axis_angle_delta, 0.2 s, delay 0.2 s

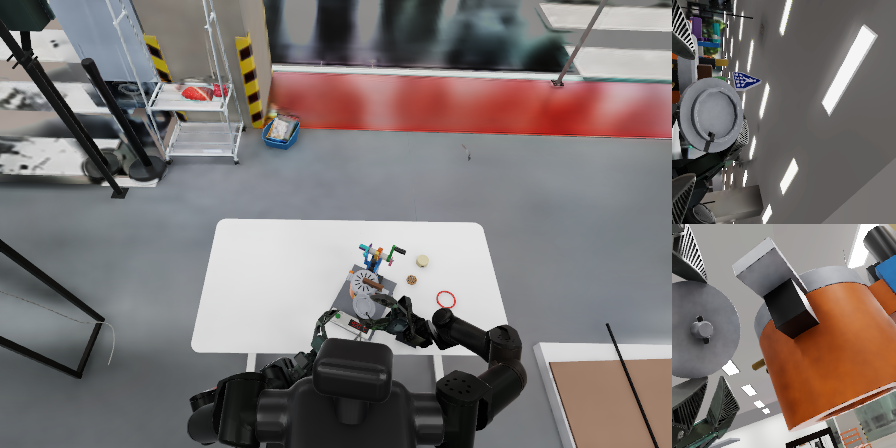R 363 -53 242, 22 87 43, -32 49 -81, 84. L 329 -34 222, 61 -67 42, -73 -68 -2, 96. Camera -109 45 1399, 56 -1 -83, 2 -100 2

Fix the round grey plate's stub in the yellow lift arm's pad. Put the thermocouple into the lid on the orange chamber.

right position: 0.0 0.0 0.0; rotation: 0.96 0.03 -0.28 0.1; gripper: 4.2
left position: 2.0 -2.0 1.2; rotation: 0.13 0.70 -0.70 0.7
